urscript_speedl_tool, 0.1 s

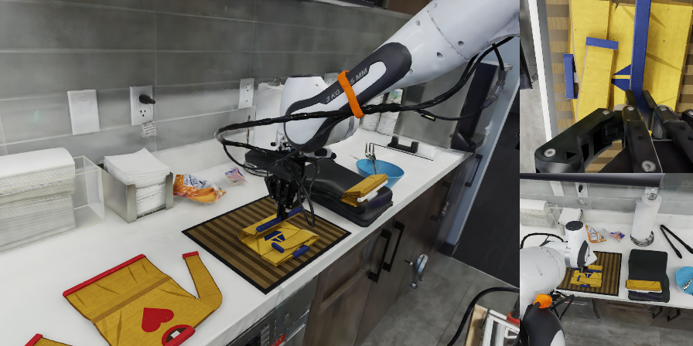R 106 452 779, 0 100 -1, -73 1 68, 11. Camera 538, 4 41 91, 99 -11 0

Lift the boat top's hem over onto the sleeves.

speedl(in_tool([0.000, -0.075, 0.098, 0.00, 0.00, 0.00]), a=5)
rq_move(255)
